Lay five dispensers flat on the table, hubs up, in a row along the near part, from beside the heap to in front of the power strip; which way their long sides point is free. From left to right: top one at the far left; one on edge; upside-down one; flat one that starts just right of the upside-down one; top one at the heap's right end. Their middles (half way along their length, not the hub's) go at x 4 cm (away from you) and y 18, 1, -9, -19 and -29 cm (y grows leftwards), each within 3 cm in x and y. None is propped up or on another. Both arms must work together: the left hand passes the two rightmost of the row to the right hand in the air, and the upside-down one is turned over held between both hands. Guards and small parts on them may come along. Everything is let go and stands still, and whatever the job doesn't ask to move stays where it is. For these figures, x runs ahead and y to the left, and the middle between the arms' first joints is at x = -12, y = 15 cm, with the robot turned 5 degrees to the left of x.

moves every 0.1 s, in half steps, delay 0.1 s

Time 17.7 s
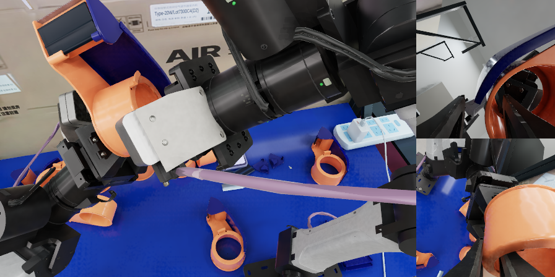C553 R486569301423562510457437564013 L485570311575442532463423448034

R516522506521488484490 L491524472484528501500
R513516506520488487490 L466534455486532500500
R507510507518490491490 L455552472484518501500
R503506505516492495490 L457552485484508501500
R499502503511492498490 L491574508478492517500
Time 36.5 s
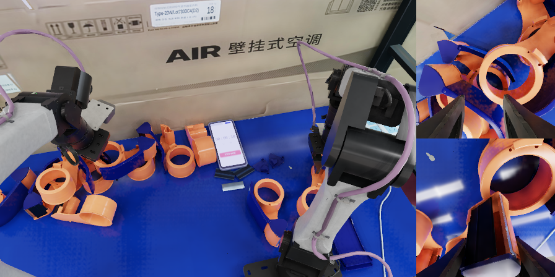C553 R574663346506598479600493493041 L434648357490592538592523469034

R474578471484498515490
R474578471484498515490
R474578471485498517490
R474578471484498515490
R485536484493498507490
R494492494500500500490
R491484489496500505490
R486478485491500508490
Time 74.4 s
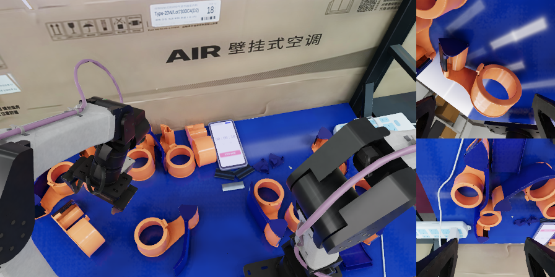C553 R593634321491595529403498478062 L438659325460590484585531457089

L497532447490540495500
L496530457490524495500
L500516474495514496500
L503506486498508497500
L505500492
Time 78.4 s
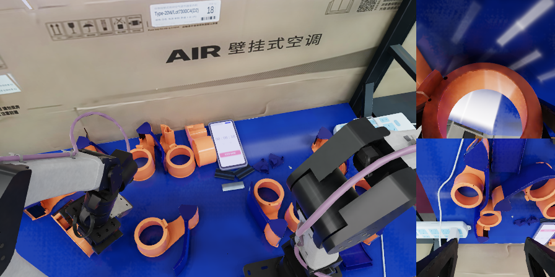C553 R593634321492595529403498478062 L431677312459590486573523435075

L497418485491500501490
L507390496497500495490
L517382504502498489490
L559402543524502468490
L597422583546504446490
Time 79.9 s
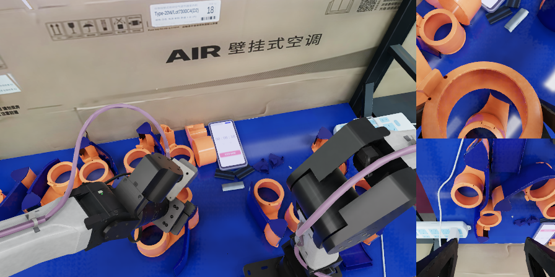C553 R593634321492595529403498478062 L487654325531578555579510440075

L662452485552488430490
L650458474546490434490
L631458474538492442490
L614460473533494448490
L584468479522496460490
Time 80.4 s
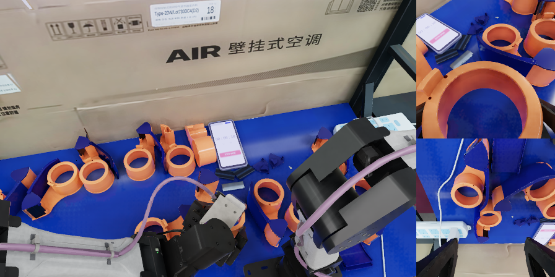C553 R593634321492595529403498478062 L515658315550554568577507437075

L563476483515498471490
L544466495510496475490
L534460501508496476490
L528458506506496477490
L525460505505496478490
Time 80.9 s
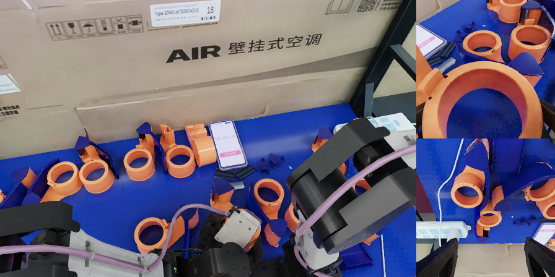C553 R593634321492595529403498478062 L521660312553547570577507437075

L524464504504498481490
L523466502504498481490
L520470501504498483490
L514478500502498489490
L508490502501500494490
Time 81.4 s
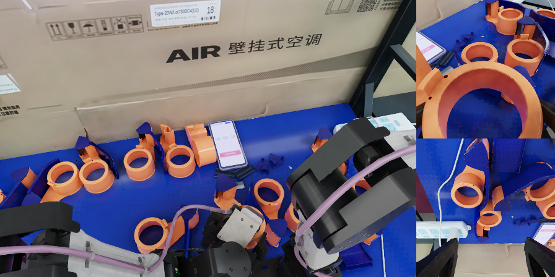C553 R593634321492595529403498478062 L524657312556542572578503438075

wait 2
L497504499
L499504498
L499504498
L499504498
L497504499
L499504498
L499504498
L498504497
L499504498
L499504498
L497504499
L499504498
hold
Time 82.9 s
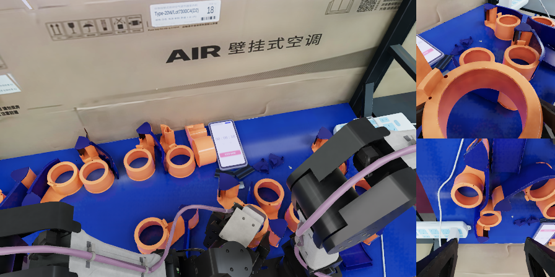C553 R593634321492595529403498478062 L525655312557540572578501438075

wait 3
L500502507497514502490
L502502513493528504490
L501502523492530503490
L503492527495528496490
L511500517498524494490
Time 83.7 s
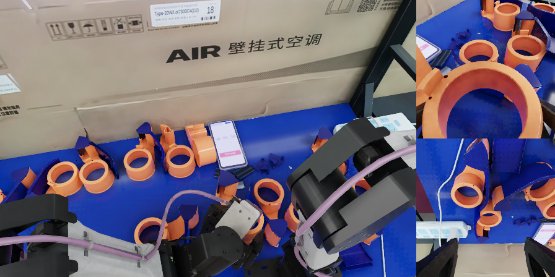C553 R593634321492595529403498478062 L523659316560546565573502432075

L509514511500518493490
L512524504502512492490
L509534503502506492490
L509528503502504492490
L510520505504502488490
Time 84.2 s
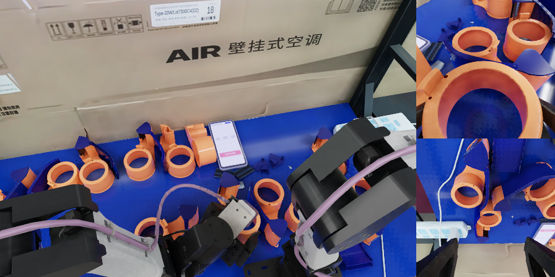C553 R593634321492595529403498478062 L523667317564550559567501426075

L510514508504500488490
L509516506504500488490
L507514507505500490490
L507514507505500490490
L506510506503498491490
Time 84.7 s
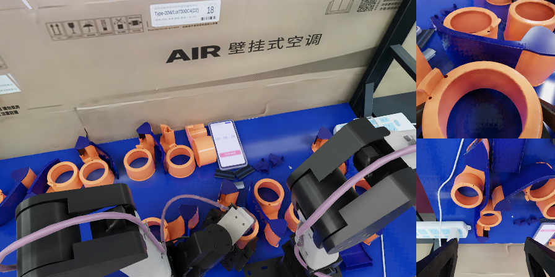C553 R593634321492595529403498478062 L523675317565550558566501425075

L505510504503498493490
L502506503
L501506502
L498504501
L498506501
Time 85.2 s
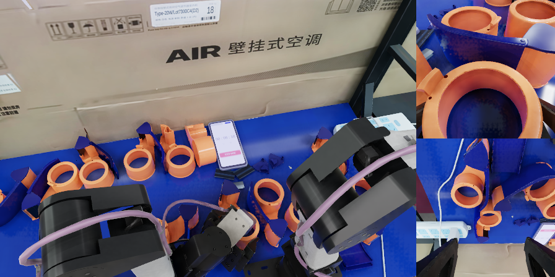C553 R593634321492595529403498478062 L524676318566547559567501425075

L498506501
L500504500
L498504501
L497504499
L497504499
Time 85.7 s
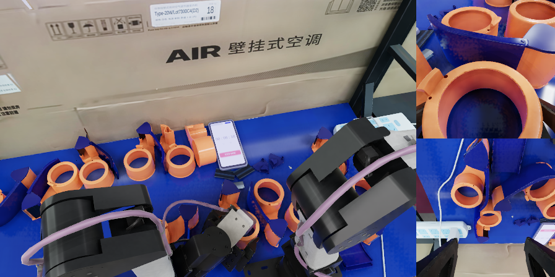C553 R593634321492595529403498478062 L524676318566546559567501425075

L497504499
L499504498
L499504498
L497504499
L497504499
L497504499
L499504498
L497504499
L497504499
L497504499
L499504498
L499504498
L497504499
L497504499
L497504499
L499504498
L499504498498500501515
L497504499498500501515
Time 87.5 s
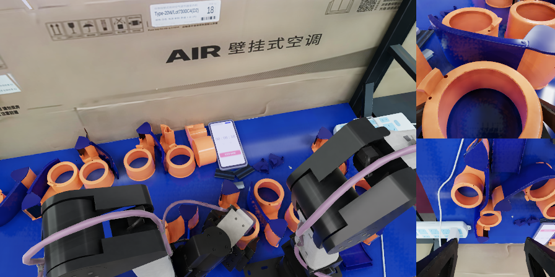C553 R593634321492595529403498478062 L524676318566546559567500426075

L497504499498500501514
L509492496502506496500
L512484497506506494500
L512484497506506494500
L512484497504504495500
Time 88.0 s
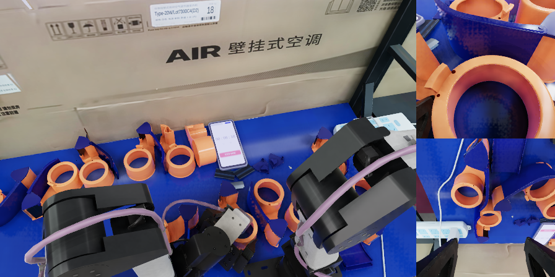C553 R593634321492595529403498478062 L522678319563549560569500428089

L512486497504504495500
L493476486501504504500
L471466474498502511500
L462444467497502514500
L463430472496500512500
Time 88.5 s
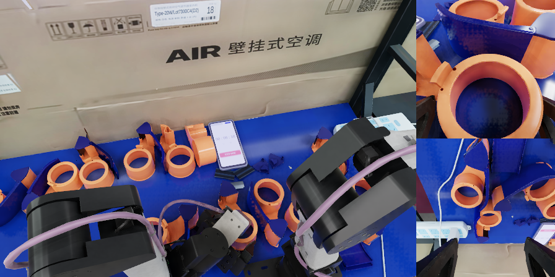C553 R593634321492595529403498478062 L520675316564550559567501426089

L469422489498494511500
L469422496498492511500
L471420500498490511500
L473410503500490507500
L473422506499490503500
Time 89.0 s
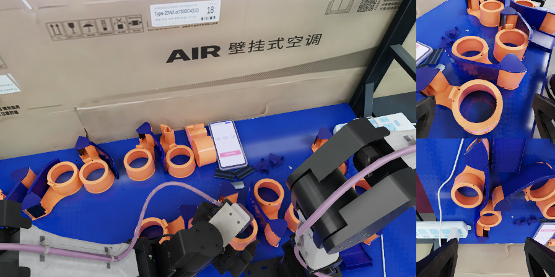C553 R593634321492595529403498478062 L520654311568547556564500423089

L471438507500490500500
L475472509499488503500
L480488510499488506500
L485492514499488503500
L488486515501488502500
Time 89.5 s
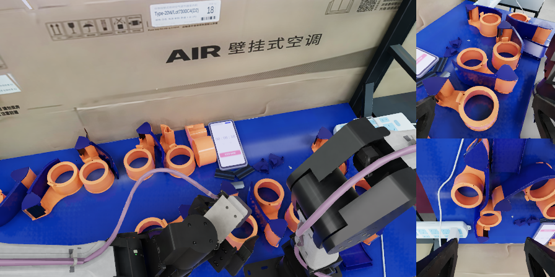C553 R593634321492595529403498478062 L518646309568547556563499423089

L489482517502488499500
L490482518502488499500
L491482515501490497500
L493486512501494497500
L494494506
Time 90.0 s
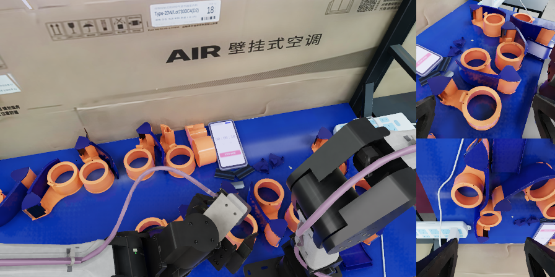C553 R593634321492595529403498478062 L517645310567547558566500425089

L498500504
L498500504
hold
hold
hold
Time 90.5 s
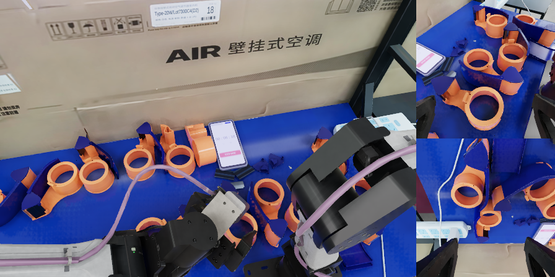C553 R593634321492595529403498478062 L516644311566547559567500426089

hold
hold
hold
hold
hold
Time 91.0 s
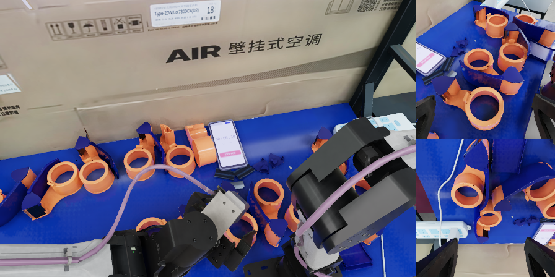C553 R593634321492595529403498478062 L516644311566547559567500426089

hold
hold
hold
hold
hold
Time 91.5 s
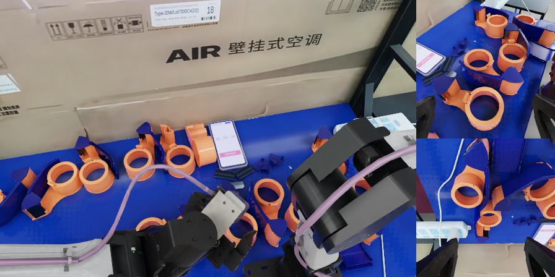C553 R593634321492595529403498478062 L516644311566547559567500426089

hold
hold
hold
hold
hold
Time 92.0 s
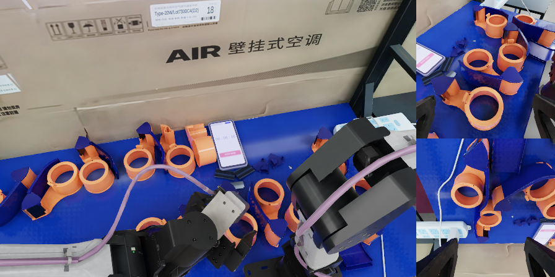C553 R593634321492595529403498478062 L516644311566547559567499425089

done
